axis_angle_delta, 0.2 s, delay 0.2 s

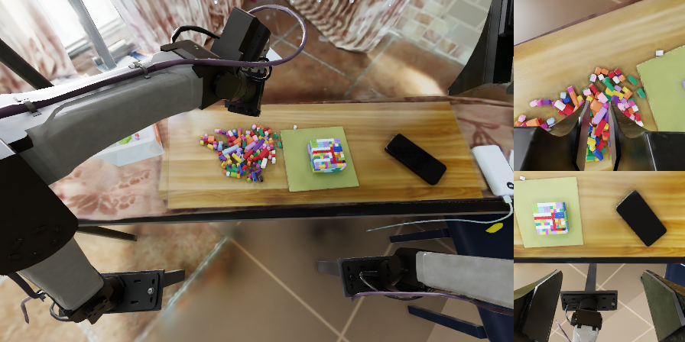R 273 -359 317, 49 -1 -87, -2 -100 0, 87. L 399 -16 116, 55 -31 -78, -36 -93 12, 20. Camera 55 2 557, 37 -4 -93, -6 -100 3

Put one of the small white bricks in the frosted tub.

right position: 0.0 0.0 0.0
left position: 2.2 -6.6 -0.4; rotation: -0.52 -0.43 -0.74 6.4; gripper: 2.0
